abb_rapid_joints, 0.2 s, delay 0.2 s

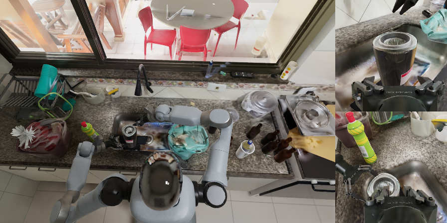R joints -146 -80 97 86 109 -26 -5, 478 242 168, 11 72 -69, 94 -31 -17, 33. L joints 104 -39 -60 -107 -30 24 54, 400 324 50, 54 -61 -59, -72 -69 6, 101. Camera -121 -31 1287, 53 3 -85, 5 -100 -1
T_ROB_R: MoveAbsJ [-145.6,-80.5,97.4,86.4,109.0,-25.7,-4.7], vmax, fine, tool0;
T_ROB_R: g_MoveTo 33.4;
T_ROB_L: MoveAbsJ [103.7,-39.1,-59.6,-106.6,-29.9,24.3,54.4], vmax, fine, tool0;
T_ROB_L: g_MoveTo 101.1;

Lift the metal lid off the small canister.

T_ROB_R: MoveAbsJ [-142.8,-78.9,97.5,88.2,110.9,-26.6,-5.3], vmax, fine, tool0;
T_ROB_R: g_MoveTo 34.2;
T_ROB_L: MoveAbsJ [107.5,-38.8,-64.8,-107.6,-31.4,24.2,56.3], vmax, fine, tool0;
T_ROB_L: g_MoveTo 101.8;
